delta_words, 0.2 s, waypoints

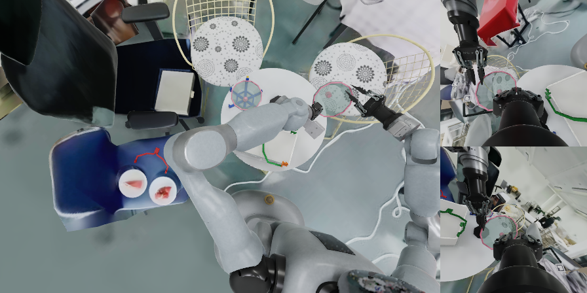R 476 847 315, -49 42 76, 48 -59 64, 25. L 390 931 246, 60 77 22, -53 59 -61, 5. Camera 1141, 0 99 12, 100 0 0

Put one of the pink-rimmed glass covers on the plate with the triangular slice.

R left 3 down 1 away 6 tipaway 0 close 1 L right 1 tipaway 0 close 5
